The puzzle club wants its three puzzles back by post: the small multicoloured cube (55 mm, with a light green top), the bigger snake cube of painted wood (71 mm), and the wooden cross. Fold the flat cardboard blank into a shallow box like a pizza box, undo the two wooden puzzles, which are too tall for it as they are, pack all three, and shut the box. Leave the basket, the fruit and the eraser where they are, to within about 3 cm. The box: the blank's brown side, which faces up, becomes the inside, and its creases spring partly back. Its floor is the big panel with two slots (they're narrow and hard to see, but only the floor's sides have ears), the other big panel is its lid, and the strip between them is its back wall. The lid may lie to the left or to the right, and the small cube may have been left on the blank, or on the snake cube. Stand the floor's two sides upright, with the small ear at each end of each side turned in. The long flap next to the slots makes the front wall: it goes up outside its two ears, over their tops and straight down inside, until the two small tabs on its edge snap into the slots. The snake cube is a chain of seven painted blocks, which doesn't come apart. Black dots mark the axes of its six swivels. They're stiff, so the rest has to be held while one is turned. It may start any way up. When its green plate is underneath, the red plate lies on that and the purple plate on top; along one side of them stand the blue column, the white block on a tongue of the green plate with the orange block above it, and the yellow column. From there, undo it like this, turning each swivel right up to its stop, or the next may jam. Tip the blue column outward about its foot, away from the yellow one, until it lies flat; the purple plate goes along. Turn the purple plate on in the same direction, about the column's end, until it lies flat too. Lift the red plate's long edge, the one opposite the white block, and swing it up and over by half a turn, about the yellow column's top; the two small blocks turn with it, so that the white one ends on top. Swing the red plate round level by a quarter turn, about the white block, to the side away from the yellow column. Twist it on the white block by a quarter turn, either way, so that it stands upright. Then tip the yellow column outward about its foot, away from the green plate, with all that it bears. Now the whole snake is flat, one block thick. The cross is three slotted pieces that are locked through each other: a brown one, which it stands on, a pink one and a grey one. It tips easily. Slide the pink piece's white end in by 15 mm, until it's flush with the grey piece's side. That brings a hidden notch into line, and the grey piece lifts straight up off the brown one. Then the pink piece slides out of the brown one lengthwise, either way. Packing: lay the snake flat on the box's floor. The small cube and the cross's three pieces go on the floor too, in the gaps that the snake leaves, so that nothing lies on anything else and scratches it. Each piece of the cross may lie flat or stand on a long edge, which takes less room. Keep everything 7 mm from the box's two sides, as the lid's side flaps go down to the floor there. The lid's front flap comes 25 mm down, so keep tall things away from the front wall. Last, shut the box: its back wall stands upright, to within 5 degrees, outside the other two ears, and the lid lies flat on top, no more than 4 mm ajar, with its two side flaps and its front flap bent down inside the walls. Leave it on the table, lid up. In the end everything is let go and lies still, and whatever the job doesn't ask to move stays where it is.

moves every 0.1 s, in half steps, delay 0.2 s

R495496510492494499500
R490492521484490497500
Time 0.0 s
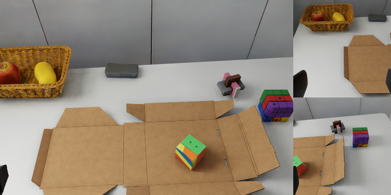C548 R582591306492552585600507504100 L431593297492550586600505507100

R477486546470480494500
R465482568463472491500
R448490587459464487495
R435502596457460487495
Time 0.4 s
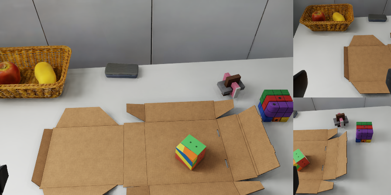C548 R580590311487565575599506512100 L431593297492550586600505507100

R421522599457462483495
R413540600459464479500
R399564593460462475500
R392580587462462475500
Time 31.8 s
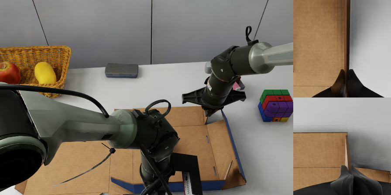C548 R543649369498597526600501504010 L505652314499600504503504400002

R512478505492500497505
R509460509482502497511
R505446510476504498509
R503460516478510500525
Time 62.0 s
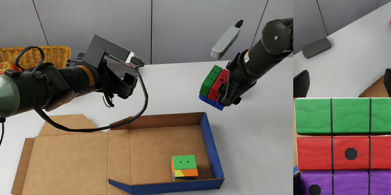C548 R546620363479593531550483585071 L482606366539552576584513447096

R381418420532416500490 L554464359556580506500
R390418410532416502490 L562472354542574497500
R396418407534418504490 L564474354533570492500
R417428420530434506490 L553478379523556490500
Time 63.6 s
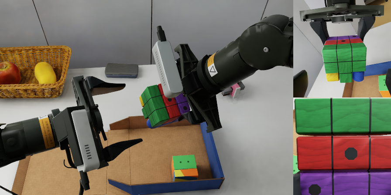C548 R511600336453584526468456584071 L494593325589515543531549419099

hold
hold
L512502507498500498500
L521504512498502496500
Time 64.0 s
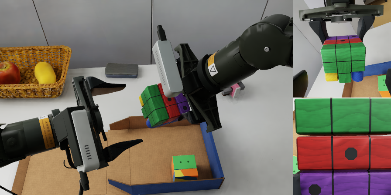C548 R511600336453584526468456584071 L494594325589515543531549419099

L540506525497500492500
L554506536497498490500
L552504534499498490500
L544502531500496494500
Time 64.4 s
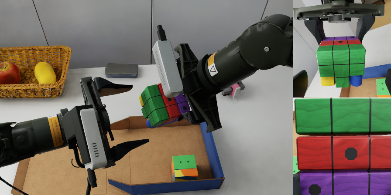C548 R511600336453584526468456584071 L498595326590514541530546417099

L525500522502496498490
L511498515502496500490
L503500510502496502495
L501502508
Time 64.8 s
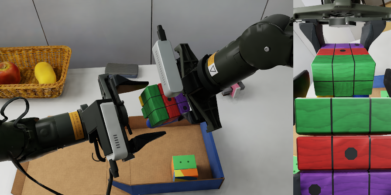C548 R511600336453584526468456584071 L505595330591511541532544416092

L501502508
L499502508
L500502506500498500476
L500502504500498500476
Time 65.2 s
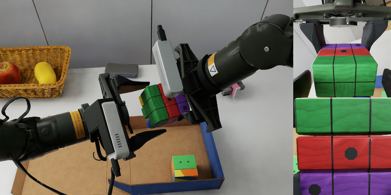C548 R511600336453584526468456584071 L505595330590511542533545417090

L500500502500500500489
L500500500500500500495
L500500500500500500495
L500500500500500500495
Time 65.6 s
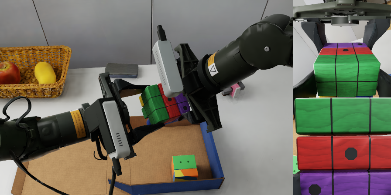C548 R511600336453584526468456584071 L505596331590511542533545417071

L500500500500500500484
hold
hold
hold
hold
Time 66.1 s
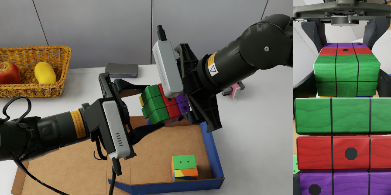C548 R511600336453584526468456584071 L505596331590511542533545417071

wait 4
R498500500502500500522
R498500500502500500522
R500502500500500500514
R502510496 L502490496
R504512496 L502488494
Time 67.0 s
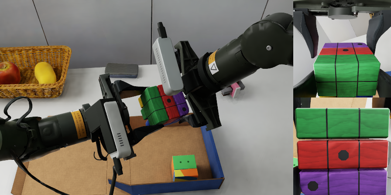C548 R511599337452583528469454583091 L505597331589514543533545417071

R504512496 L502488494
R504510496 L502488496
R502510496 L502490496
R502510496 L500494498
